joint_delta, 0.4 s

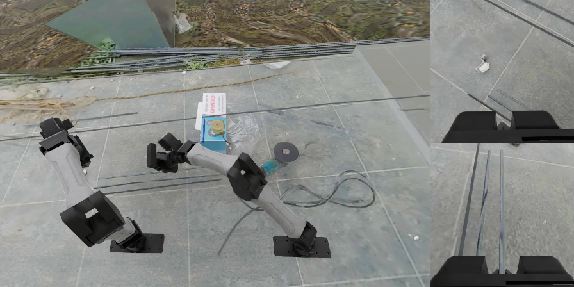R joints 58 147 128 -32 -21 -36, 299 237 19, 0 69 -72, 98 14 14, 8. L joints 39 76 77 -61 -1 -1, 223 485 192, 39 33 -86, 64 -77 0, 0. Camera -198 -22 946, 57 4 -82, 3 -100 -3

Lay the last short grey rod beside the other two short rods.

R506502493508511505492 L499499498497497499500
